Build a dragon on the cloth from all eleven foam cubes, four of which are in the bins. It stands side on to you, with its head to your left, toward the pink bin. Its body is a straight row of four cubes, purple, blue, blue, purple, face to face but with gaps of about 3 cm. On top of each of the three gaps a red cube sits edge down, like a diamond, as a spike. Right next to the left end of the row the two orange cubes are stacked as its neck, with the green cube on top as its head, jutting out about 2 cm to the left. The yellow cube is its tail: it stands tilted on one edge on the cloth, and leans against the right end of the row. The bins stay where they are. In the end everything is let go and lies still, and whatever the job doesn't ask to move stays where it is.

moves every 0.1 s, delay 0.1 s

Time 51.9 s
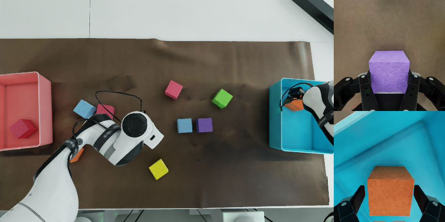C583 R663716286500600500585500447087e618601188 L483719256500600501504501400061e421593174

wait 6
R501501501500501500460 L499499499500500500526
R501501501500501500460 L499499499500500500526
R501501501500501500460 L500499499500500500526
R501501501500501500460 L501499499500500500522
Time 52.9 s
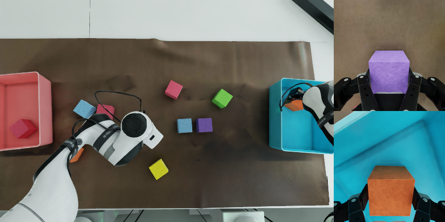C583 R663716286500600500585500447066e618601188 L483719256499600501505501400072e421593174

R501501501500501500460 L502498500500500500508
R501501501500501500460 L502497501
R501501501500501500460 L502497501
L502498500
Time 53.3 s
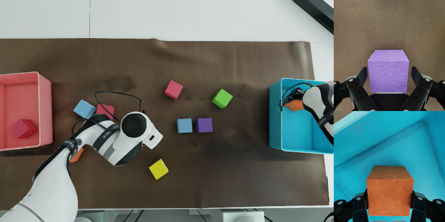C583 R663716286500600500585500447061e618601188 L482719256499600501505501400087e420593174

R501492501 L502496500
R500484501 L502494500
R499466501 L502487499
R498448500 L501481499
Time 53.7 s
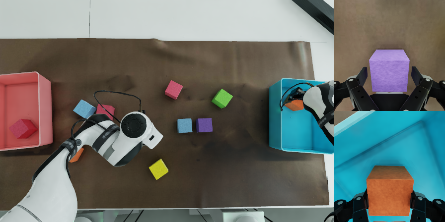C583 R663716287500600500585500447061e618600187 L482718256499600501505501400087e420592173

R487428495499499500490 L495473496
R477415491499498500490 L489468493
R457416486498494499490 L478467488497502499500
R440423483498491498490 L469469483496504498500
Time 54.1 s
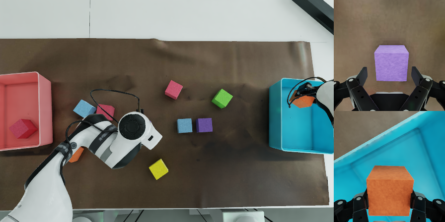C583 R659699288498600501585503448061e617596182 L480711257498600503505504400087e419590169

R425439480498486497490 L458474477496507498500
R417453477498483497490 L450479473496509498500
R414466473498479497490 L447484470497511498500
R415472470498477497490 L445487469497512498500
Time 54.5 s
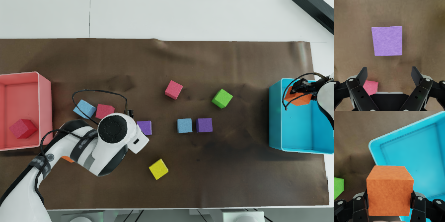C583 R637680286498600501592503460061e612588172 L468704254497600503499503400087e416585160

R417477469498474497490 L445490470497513498500
R418480469499470497490 L446491471498514497500
R419484470499467497490 L447493473498515497500
R420486471499465497490 L447494474498515496500
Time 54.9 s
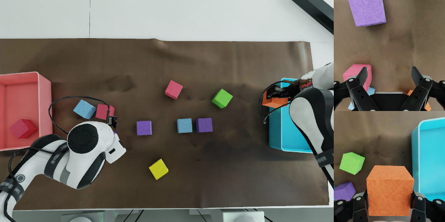C583 R609673282497600501599503484061e607584164 L451701247496600501487501401087e413582147

R421489471499463497490 L448495475499516496500
R422491473499462496490 L449496475499516496500
R424492474500461496490 L450496476500515496500
R425493475500460496490 L451496477500514495500
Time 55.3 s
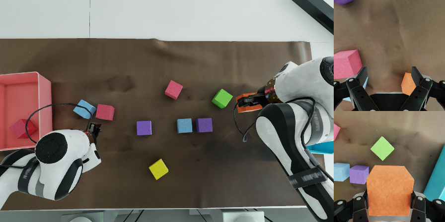C583 R581671276497600500598503519061e603583160 L433700241495600500472499404087e410580137

R425494476500460496490 L452496478500513495500
R425495478501460496490 L453497479500512495500
R425495481501460496490 L457500481501511495500
R423496486501460496490 L460502482501509496500
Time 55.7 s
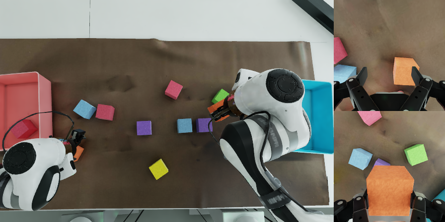C583 R555671269497600499583503555061e598583159 L416700235496600500461498408087e408580129

R421498490501461497490 L467506485501507496500
R420500493501462497490 L471509488501506497500
R419503494500463496490 L479510493501505497500
R418504494500464496490 L485511496501504498500
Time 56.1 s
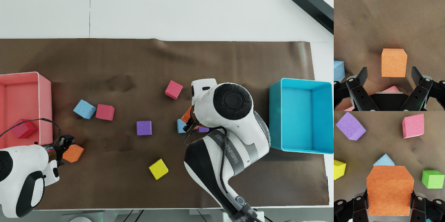C583 R529670263497600500557502582061e593585161 L406702230498600499457499410087e407581124

R416506494500465496490 L491510498501503499500
R414507495500467496490 L494509500501503499500
R414511495501470496490 L496506502501503499500
R413515496501472496490 L496504503501503499500
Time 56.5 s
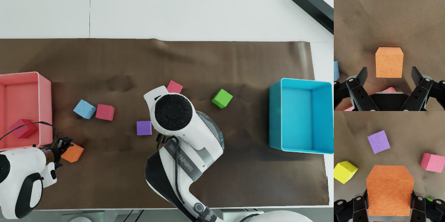C583 R503673258497600500527501596061e584591169 L404705228499600500456500410087e406581124

R414523496501476497490 L496502504500503499500
R415529497501479497490 L496501504500503499500
R425540499501483497490 L496501504500503499500
R434550501501486497490 L496501504500503499500
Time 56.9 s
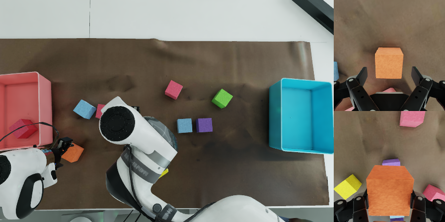C583 R477680254498600499504501600061e571602177 L403706228499600500456500410087e406581124

R455560504501491497490 L497501504
R473566506501494497490 L498501503
R487559509502496498490 L500501503
R495548510503497499490 L501501503
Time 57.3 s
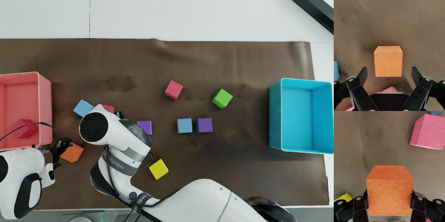C583 R463699252499600497496503600061e560616182 L402706228499600501454500411087e406581124

R498534508503497499490 L502501503
R501524507503497498490 L502500502
R503513505503497498490 L502500502
R503506505504497498490 L502499501
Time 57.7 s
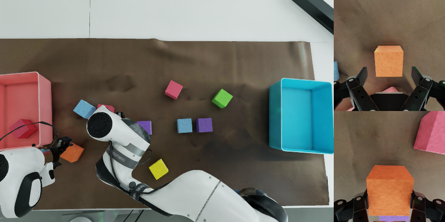C583 R462711253499600497496503600061e558622185 L402706229499600500454500411087e406581125

R503501505504497498490 L502499500
R503499505504497498490 L502499499
R503499504504497498490 L502499499
R503499504504497498490 L502499499
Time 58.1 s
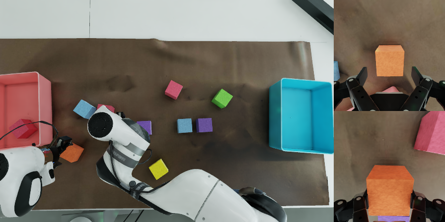C583 R462712253499600497496503600061e558622185 L402706229499600501454500411087e406580126

R503500503503498498490 L502499499
R502500500 L502499499
L502499499
L502499499
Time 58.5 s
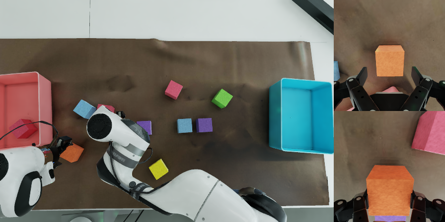C583 R462712254500600500494500600061e558622185 L402706229499600501454500411087e406580126

R502499499
R502498500
R502498500
R502498500
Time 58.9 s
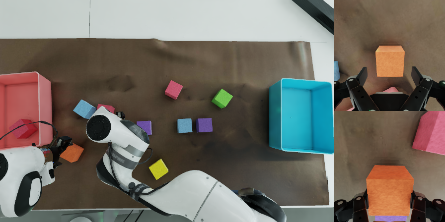C583 R462712254500600500494500600061e557622185 L402706229500600501454500411087e406580126

hold
hold
hold
hold
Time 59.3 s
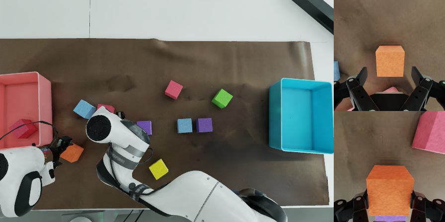C583 R463712254501600500494500600061e558622184 L402706229500600501454500411087e406580126

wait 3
R501502500 L500503499
R502504500 L499507499
R507509500 L499517499
R511513501 L499528499
R513514501 L499535500
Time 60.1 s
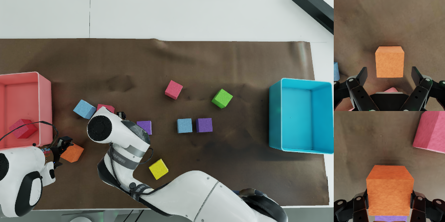C583 R463713254501600501494500600061e558621185 L403707229500600500454500411087e406580126

R514514501 L499539501
R511510500 L499533502
R508506499 L499527503
R505502498 L499518504
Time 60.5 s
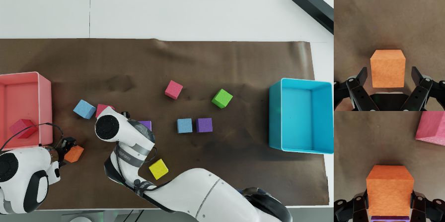C583 R467718255501600500494500600061e559620185 L403715228500600499454499411087e406580131

R504501498 L499512503
R503501499 L499508503
R502501499 L499507503
L499506503
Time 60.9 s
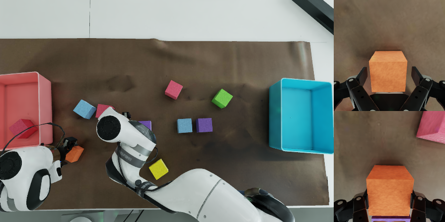C583 R467718255500600501494500600061e560619185 L403717228500600499454499411087e406580134

L499506503
L499507502
L499506501
L499504500
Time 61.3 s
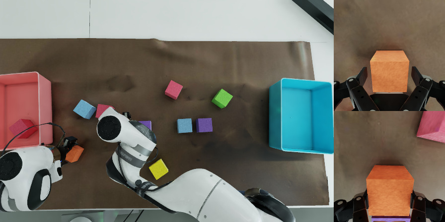C583 R468718255501600501494500600061e560619185 L403718229500600500454500411087e406580135

L499502500
hold
hold
hold
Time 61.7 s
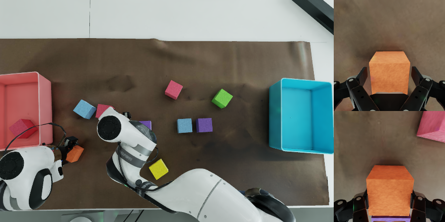C583 R468718255501600500494500600061e560619185 L403719229500600500454500411087e406580136

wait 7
R499500499500500500526 L500498500500500500460
R499500499500500500526 L500498500500500500460
R499500499500500500526 L500498500500500500460
R499499500500500500521 L500498500500500500460
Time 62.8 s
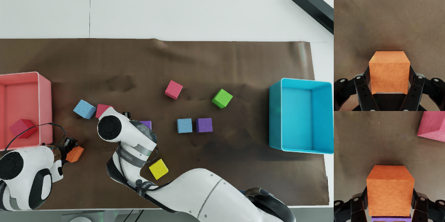C583 R468718254501600500494500600073e560619185 L403719229500600500454500411066e405580136

R499497502500500500508 L500498500500500500460
R499497503 L499498499500500500460
R499497503 L500498499500500500460
R498497502
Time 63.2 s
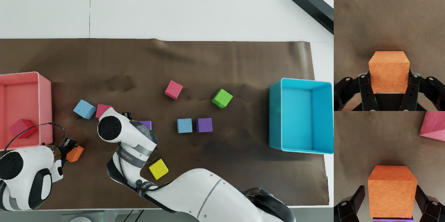C583 R468719254501600500494500600087e560619185 L403719229500600501454500411061e405580136

R498491502 L500493499
R498486502 L500488499
R504473505 L510475502
R510463508499501500500 L520464506499498500490
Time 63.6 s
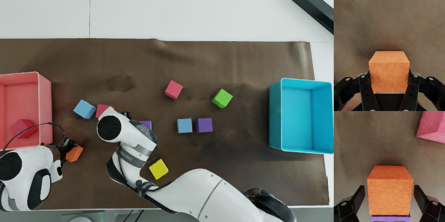C583 R468716255500600501494499600087e561618185 L403717230500600501454501411061e406580134

R525458520499504502500 L540456514500494500490
R537458530498508505500 L557454521500489500490
R551467540498514509500 L572459525499483500490
R561477544498518511500 L579465528499480500490
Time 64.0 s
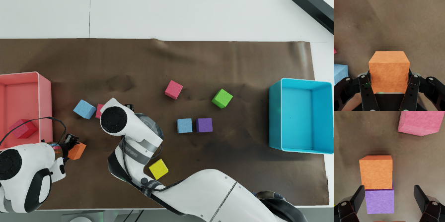C583 R473704263497600502499498600087e566614185 L412704234499600502459502409061e406580129

R565486546499522514500 L582471530498477499490
R565492545501524516500 L583477532497475498490
R564496544502524516500 L584484535496475497490
R563498543503524515500 L586490537496476496490
